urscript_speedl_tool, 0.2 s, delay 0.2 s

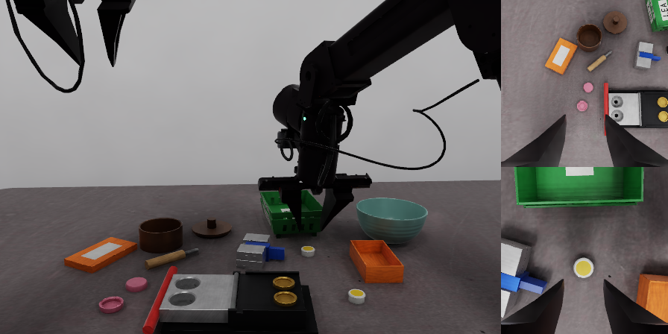R 96 250 654, -3 97 26, 99 0 10, 34. L -169 -7 491, 0 87 49, 100 0 -1, 34. Camera 307, 0 23 97, 100 0 0

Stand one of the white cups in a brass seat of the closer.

speedl(in_tool([-0.004, 0.000, 0.044, 0.00, 0.00, 0.00]), a=5) # right
rq_move(159) # right
speedl(in_tool([0.000, 0.000, 0.000, 0.00, 0.00, 0.00]), a=5) # left
rq_move(161) # left
